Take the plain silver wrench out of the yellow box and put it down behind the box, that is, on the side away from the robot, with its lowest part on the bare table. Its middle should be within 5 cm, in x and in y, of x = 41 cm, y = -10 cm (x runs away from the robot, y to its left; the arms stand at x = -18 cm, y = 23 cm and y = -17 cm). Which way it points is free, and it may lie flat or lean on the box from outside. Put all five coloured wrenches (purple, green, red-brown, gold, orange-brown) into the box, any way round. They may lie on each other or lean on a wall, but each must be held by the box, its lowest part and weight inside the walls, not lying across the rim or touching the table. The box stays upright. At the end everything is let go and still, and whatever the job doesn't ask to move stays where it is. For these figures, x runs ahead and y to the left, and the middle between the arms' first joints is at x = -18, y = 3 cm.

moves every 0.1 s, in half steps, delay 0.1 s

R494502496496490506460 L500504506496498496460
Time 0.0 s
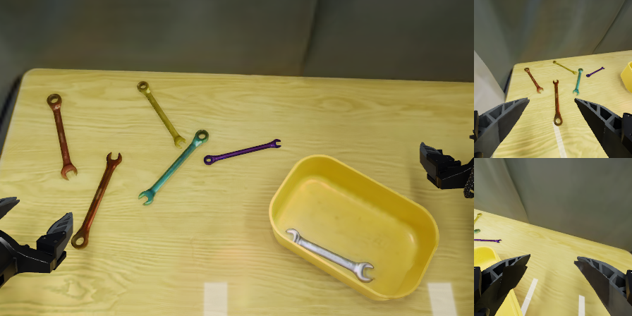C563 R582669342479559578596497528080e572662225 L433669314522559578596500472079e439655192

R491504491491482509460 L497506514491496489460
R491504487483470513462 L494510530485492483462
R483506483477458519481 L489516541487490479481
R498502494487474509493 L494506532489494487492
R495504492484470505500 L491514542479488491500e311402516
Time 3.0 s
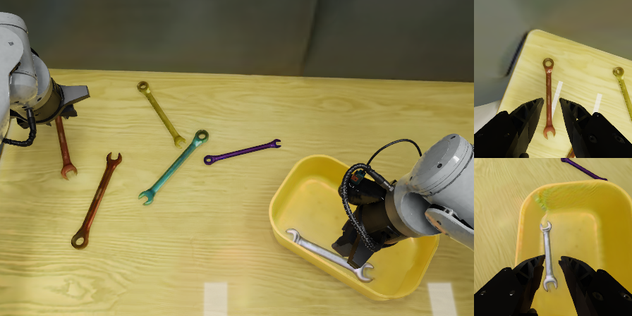C563 R543690309464593507554514583029e620611252 L423691363492597525596500529027e413625269

hold
hold
hold
R498502496502496500500
R497506492500492500500
R497504492498494500500
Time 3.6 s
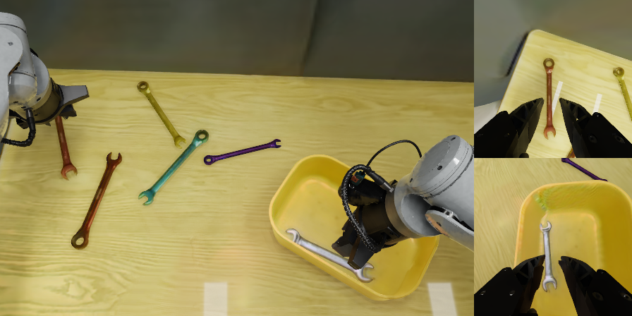C563 R543690309464593507553514584029e621611252 L423691363492596525596500529027e413625269

R496506498500494500500
R494508496500492500500
R494506494e499484510
R494506496500496500500e499482510
R500508498502494500500
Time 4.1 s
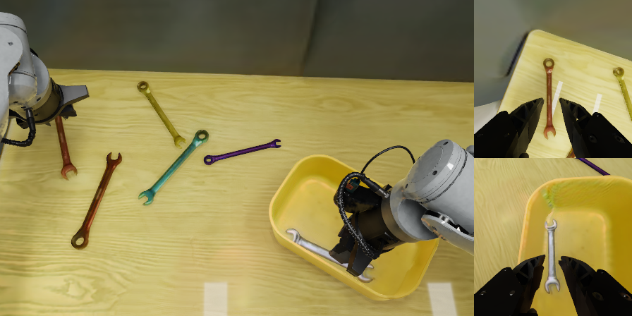C563 R542692307464593505548515586029e620610254 L423691363492596525596500529027e413625269

R498508498
R500510496500496500500
R498510498
R496510496
R496510498498496500500e497490512
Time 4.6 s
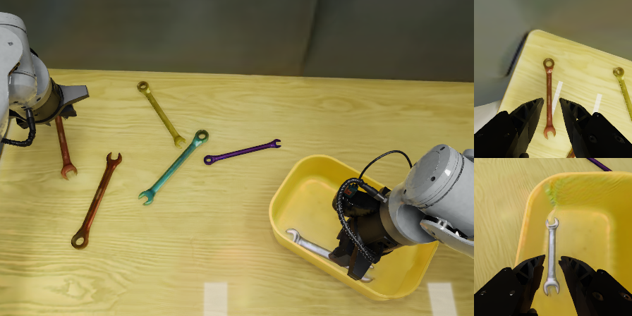C563 R542694307463593505545514588029e620609254 L423691363492596525596500529027e413625269

R498514494e495490514
R498510500
R498510500
R496512498
R498514496500498500500
